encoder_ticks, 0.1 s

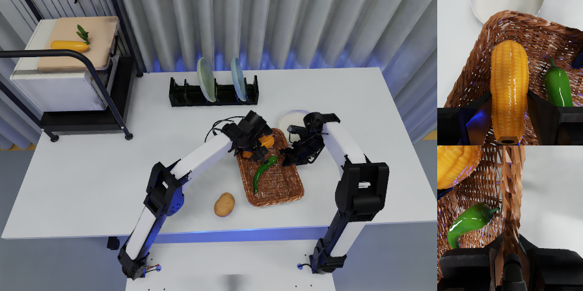R joints 2 105 82 -70 -27 -8, 322 -217 88, -9 45 -89, 13 -88 -46, 9. L joints -47 130 119 -48 2 12, 384 -116 109, 31 -40 -86, -85 -53 -6, 41. Camera -102 19 947, 51 1 -86, -2 -100 -2
2065,3247,2979,1252,1744,1952,9,1513,3523,3403,1503,2075,2183,41

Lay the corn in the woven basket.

2065,3247,2979,1252,1744,1952,0,1512,3533,3387,1525,2080,2184,0
